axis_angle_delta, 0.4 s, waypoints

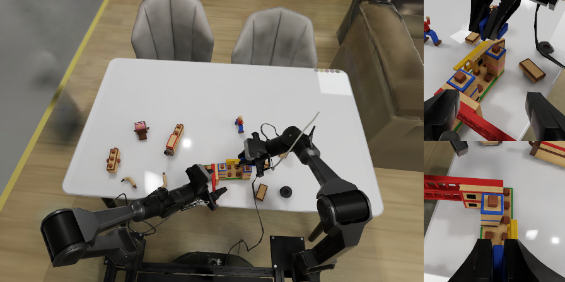R 309 -69 143, -2 65 -76, 99 12 8, 8. L 220 19 145, 56 -66 -51, -78 -62 -5, 58. Camera -101 13 960, 51 4 -86, 7 -100 0

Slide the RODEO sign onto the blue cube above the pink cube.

right position: -0.7 1.3 -1.1; rotation: 0.64 0.77 -0.07 7.1; gripper: 0.0
left position: 0.0 0.0 0.0; rotation: 0.71 -0.69 -0.10 0.1; gripper: 5.9
